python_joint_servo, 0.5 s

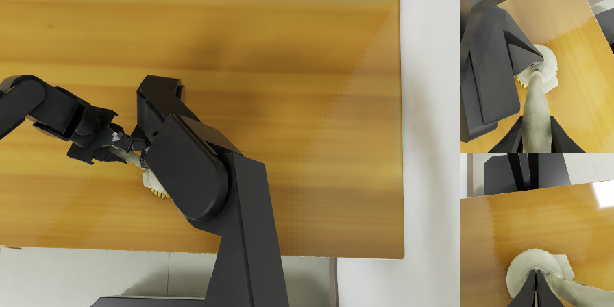R joints -77 -9 135 -34 31 37 -89, 449 -1 79, -66 7 -75, 12 99 -2, 2. L joints 73 -23 -91 59 37 -68 -12, 471 66 117, -19 -51 -84, -93 36 -1, 22. Camera 243 -145 1019, 25 1 -97, 3 -100 0
right.servo_j([-1.353, -0.151, 2.348, -0.591, 0.539, 0.650, -1.556])
right.gripper.move(0.002)
left.servo_j([1.273, -0.403, -1.592, 1.034, 0.648, -1.183, -0.210])
left.gripper.move(0.022)

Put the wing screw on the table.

right.servo_j([-1.373, -0.120, 2.289, -0.638, 0.574, 0.676, -1.562])
right.gripper.move(0.000)
left.servo_j([1.287, -0.401, -1.627, 1.034, 0.660, -1.172, -0.203])
left.gripper.move(0.000)
